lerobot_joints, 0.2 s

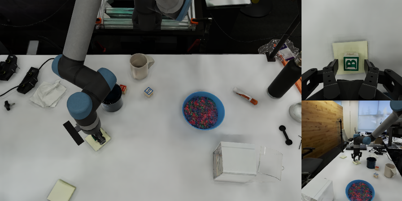R joints -211 -54 100 -135 -90 19, 603 -201 44, -1 1 -100, -77 -64 0, 52. Camera 964 19 1060, -45 0 -89, 0 100 0
{"j1.pos": -210.7, "j2.pos": -53.8, "j3.pos": 99.8, "j4.pos": -135.4, "j5.pos": -89.8, "j6.pos": 19.5, "grip.pos": 61}

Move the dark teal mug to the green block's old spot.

{"j1.pos": -210.6, "j2.pos": -55.6, "j3.pos": 99.4, "j4.pos": -133.6, "j5.pos": -90.0, "j6.pos": 19.5, "grip.pos": 47}
